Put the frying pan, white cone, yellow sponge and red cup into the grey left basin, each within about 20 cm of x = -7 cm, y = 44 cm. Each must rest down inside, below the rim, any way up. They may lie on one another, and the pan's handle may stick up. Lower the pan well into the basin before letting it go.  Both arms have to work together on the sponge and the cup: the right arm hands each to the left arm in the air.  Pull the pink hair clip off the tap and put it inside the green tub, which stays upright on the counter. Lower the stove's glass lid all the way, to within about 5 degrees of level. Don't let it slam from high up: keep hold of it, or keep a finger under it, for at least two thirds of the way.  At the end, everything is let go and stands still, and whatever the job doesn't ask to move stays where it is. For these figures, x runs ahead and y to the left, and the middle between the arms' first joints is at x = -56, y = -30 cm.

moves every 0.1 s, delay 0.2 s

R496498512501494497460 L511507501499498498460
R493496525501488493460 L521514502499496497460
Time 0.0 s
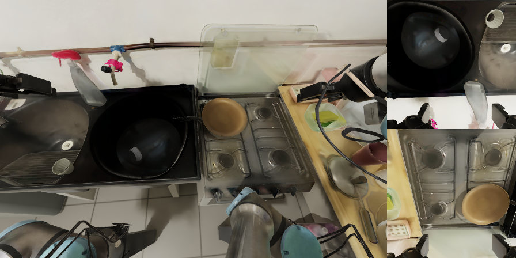C560 R589591331497589545400500495088 L404586325499587550400502493087

R488493543502480489460 L542527504498492494460
R484490557503474485490 L559538506497489491490
R481489566503470482460 L574547508496486489460
R479488572503467481468 L584553509496484488471
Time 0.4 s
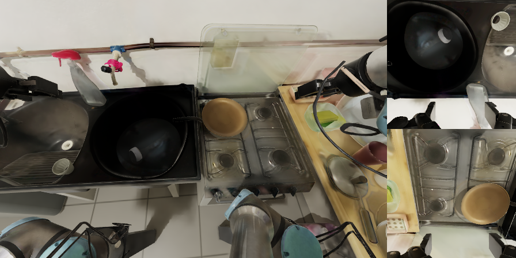C560 R588591336497589545401504486073 L409589326499587549401505490064

R478488574504466480482 L590556509495483487479
R478488576504465480487 L593559509495482487479
R478488576504465480490 L595560509495482486493
R477488577504465480500 L595560508495482486500
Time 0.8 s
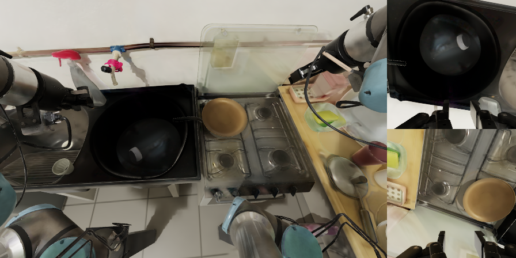C560 R583588352499588547410519461041 L428601328502589546404514477031

R477488577504465480500 L595561508495482486500
R477488577504465480500 L595561508495482486500
R477488577504465479500 L596561509495482486500
R477488576503465479500 L596561509495482486500
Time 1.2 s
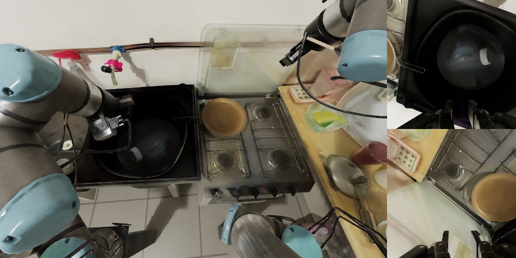C560 R578585370499587549429534438034 L451615330506590542410523462026

R477488576503465479500 L596560511495482486500
R477488576503465480500 L596560512495482486500
R477488576504465480500 L595559515495482486500
R478488576504465480500 L595558518495482486500
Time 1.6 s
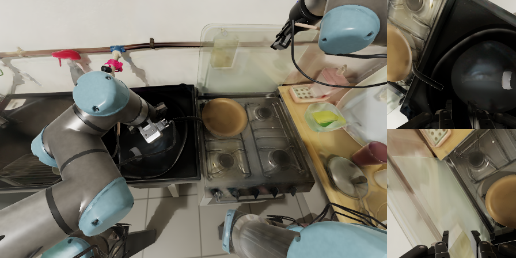C560 R573582388499586551457546422034 L474630333510591540420532448026

R480490567503469482500 L595557521495482486500
R483491558503473485500 L596555525495482485500
R488494540502481489500 L593552526495483486500
R492497525501488493500 L589550526495483486500
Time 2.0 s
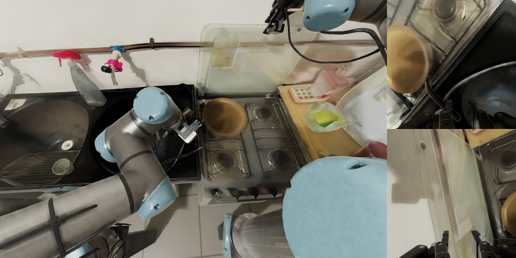C560 R568579406498584553488553416034 L496644337515591538433537436026

R496499514500494496500 L574541522496486489500
R498499507500497498500 L560533518497489491500
R499500503 L540522512498493494500
L525513508499496496500
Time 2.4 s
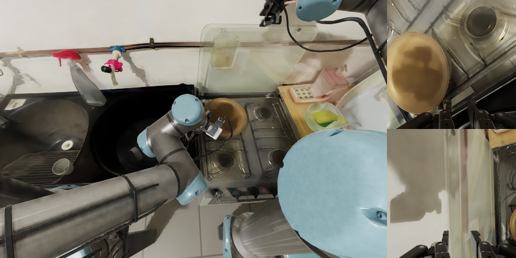C560 R566578414498584554503554416034 L517655343520591536447541426026

L514507504499498498500
L507503502
L504501501
L503500500
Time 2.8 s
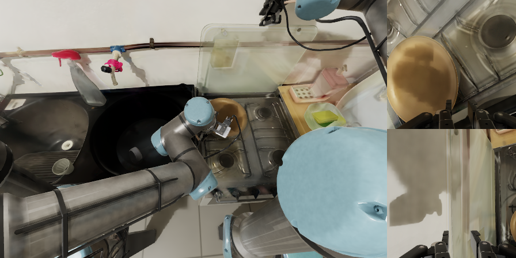C560 R566578414498584554504554416034 L524660345521591536452542423026

hold
hold
hold
hold
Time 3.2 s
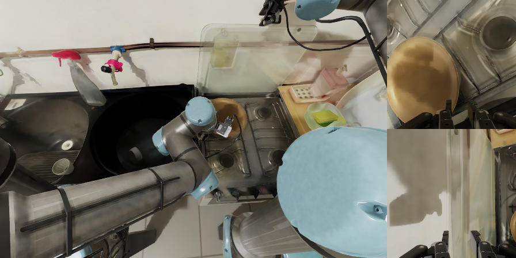C560 R566578414498584554504554416034 L525660345522591536453542422026

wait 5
R493501501 L505510503
R486502502 L510520505
R480504503 L517536511
R475506504 L523548515
R473507505 L522549516
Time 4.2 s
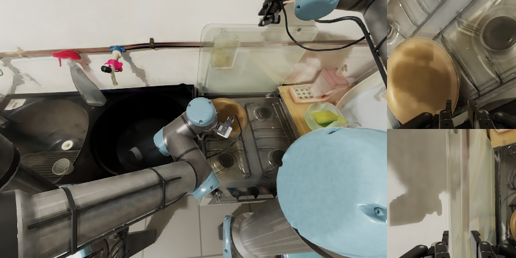C560 R565578414498584554504554416034 L526662345522591536453542422026

R472507505 L518547517
R471507505 L514540515
R471506505 L510534514
R471506505 L507524510
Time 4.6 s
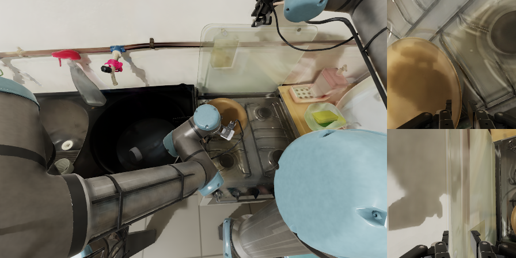C560 R559580415498584554504554416034 L531673349522591536452542423026

R471506505 L504516507
R472507506 L502509504500499499474
R473508507 L501505503500499499474
R478510508 L501503502500500499474
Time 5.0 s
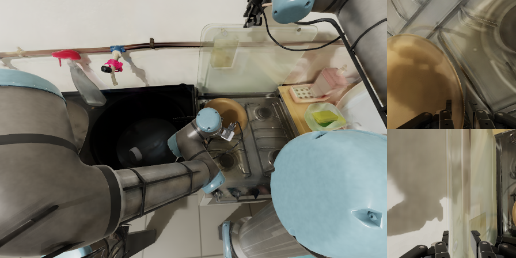C560 R552581416498584554504554416034 L533679351522591536452542423026

R482511508 L500502501
R487513509 L500501501500500500490
R491514510 L500501500500500500490
R495515511 L499501500500500501490
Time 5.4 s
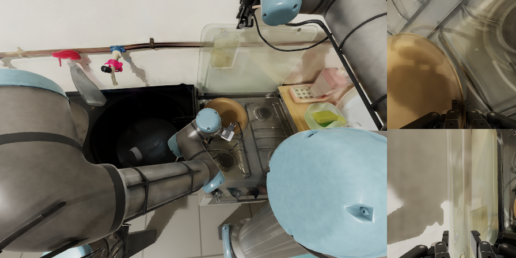C560 R546583417498584554504554416034 L534680352522591536453542422011

R497517511
R498518511 L500492497504500498490
R498518511 L500482495507500496490
R499514509 L498468491511500494490
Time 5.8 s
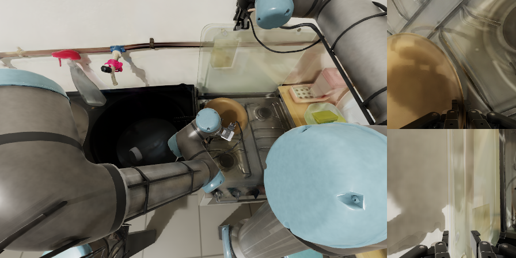C560 R545586420498584554504554416034 L534680352522591536453542423011

R499510506 L498454488513500492490
R499507504 L496441484515500491492
R500505502 L494432482516500491493
R500504502 L494437483514500492500
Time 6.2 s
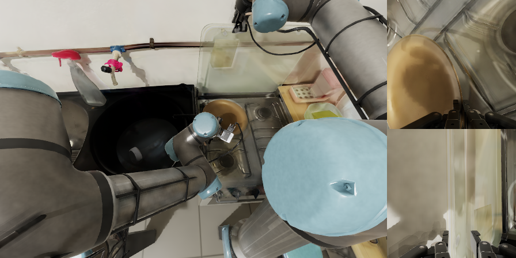C560 R545589422498584554504554416034 L533674350526587543455550426006

R500503501 L495444485512500493500
R500502501 L496460490508500495500
L498474493505500497500
L499485496503500498498
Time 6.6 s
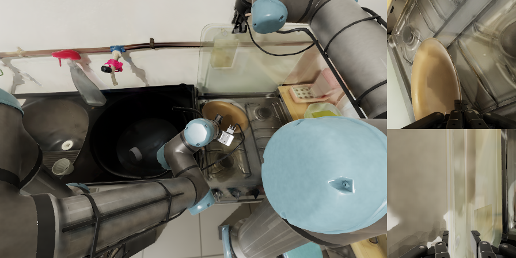C560 R544590422498584554504554416034 L532660346532579552459561432003

L500491498
L500494499
L500495500
L500496500
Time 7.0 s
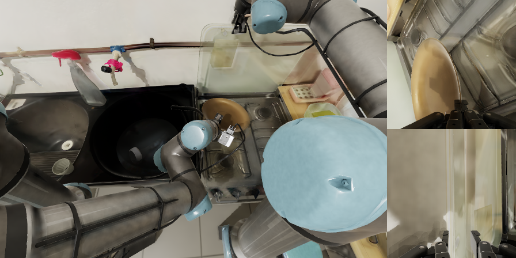C560 R545590422498584554504554416034 L532656345533577554460564434003

L500498500
hold
hold
hold
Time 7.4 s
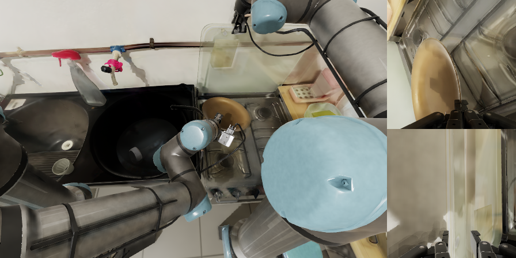C560 R544590422498584554504554416034 L532655345533577555460564435003

hold
L487497498499498500498
L475493496499496500498
L450485493498492500498
L430478491497488500498
L412474489496485501498
L400472487495483501498
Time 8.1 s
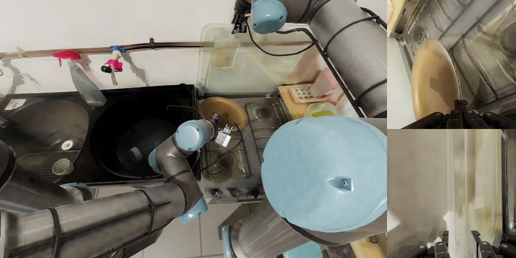C560 R544590422498584554504554416034 L526653344532577555462564433003

R500501490 L393474487495483501498
R501503480 L389477487495483501498
R501506469501500501500 L386483489495483500498
R502508462 L385487490496483500498
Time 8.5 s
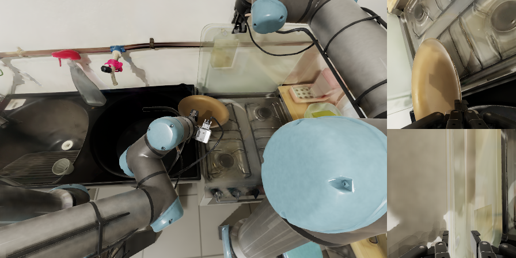C560 R544590422498584554504554416034 L504646341524579556471561426003

R502510457 L384492491496484500498
R503512453 L383495491496484500498
R503515449 L383497491495484500498
R503515446 L383498491495484501498
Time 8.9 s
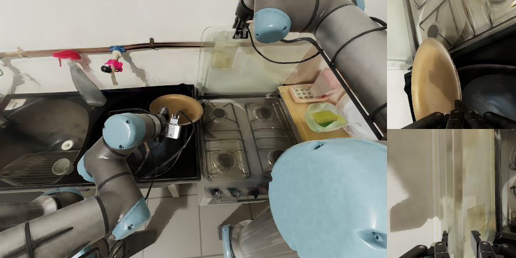C560 R545591413497583555503555417035 L476642340516581556482559421003

R503518442501500500500 L383498491495484501498
R504520439 L383498491495484501498
R504525436 L383498491495484500498
R504530434 L384497491496484500498
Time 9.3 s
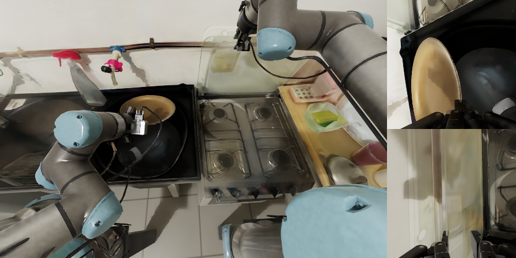C560 R545594400497583555503555417035 L448641338509583555493556417003

R504536433501502498500 L384497491496484500498
R504540433502503496500 L384497492496485500498
R505545434502504495500 L384496492496485500498
R504548434502505494500 L384496492496485500498
